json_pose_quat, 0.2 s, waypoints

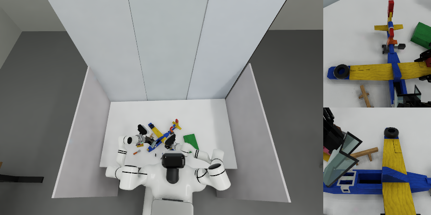R 305 10 68, 37 33 -87, 66 -75 0, 48. L 312 145 145, 21 -49 -85, -75 -64 18, 9. Camera -90 41 1522, 46 2 -89, 0 -100 -2
{"right": {"position": [0.305, 0.010, 0.068], "rotation": [0.091, -0.905, -0.341, -0.239], "gripper": 0.048}, "left": {"position": [0.312, 0.145, 0.145], "rotation": [0.189, 0.883, -0.381, 0.200], "gripper": 0.009}}

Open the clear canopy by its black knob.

{"right": {"gripper": 0.004}, "left": {"position": [0.304, 0.155, 0.147], "rotation": [0.203, 0.874, -0.372, 0.236], "gripper": 0.003}}
